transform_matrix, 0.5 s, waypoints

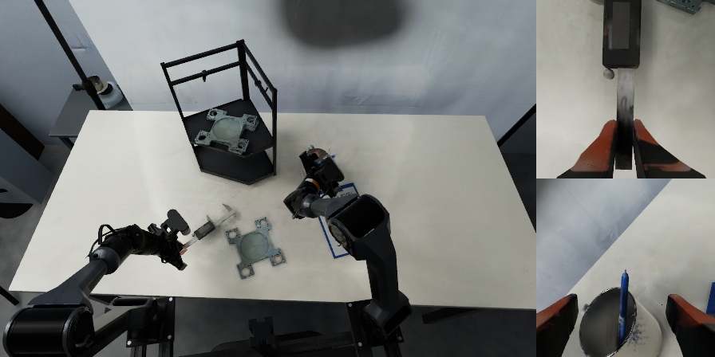R 446 -198 108, 82 -44 -36, -57 -61 -56, 84. L 188 242 40, 21 -26 -94, -73 -68 2, 14. Camera -102 -38 920, 52 2 -86, 2 -100 -2
right matrix: -0.028 -0.565 0.825 0.446 -0.661 -0.608 -0.439 -0.198 0.749 -0.558 -0.357 0.108; gripper: 0.084
left matrix: 0.647 -0.733 0.212 0.188 -0.687 -0.680 -0.257 0.242 0.333 0.020 -0.943 0.040; gripper: 0.014

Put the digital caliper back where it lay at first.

right matrix: -0.027 -0.564 0.825 0.446 -0.662 -0.608 -0.437 -0.199 0.749 -0.558 -0.357 0.108; gripper: 0.085
left matrix: 0.740 -0.606 0.292 0.203 -0.567 -0.795 -0.216 0.327 0.363 -0.006 -0.932 0.039; gripper: 0.000
